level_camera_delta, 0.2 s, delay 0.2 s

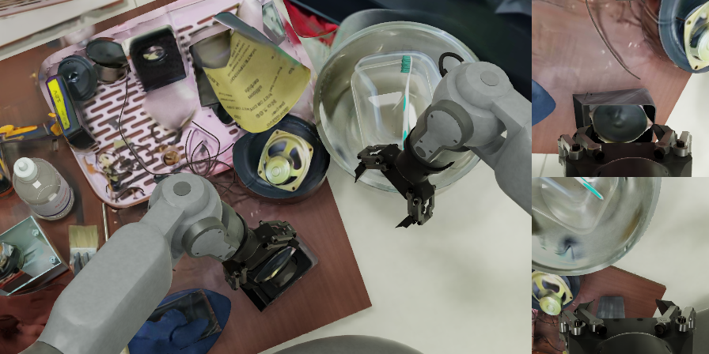R 165 1201 295, -26 95 -17, 65 5 -76, 88. L 18 1305 217, 41 91 -9, 73 -26 63, 84. Camera 1365, 0 96 27, 100 0 0

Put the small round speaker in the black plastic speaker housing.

R500500500500500500499 L502511500500500500476
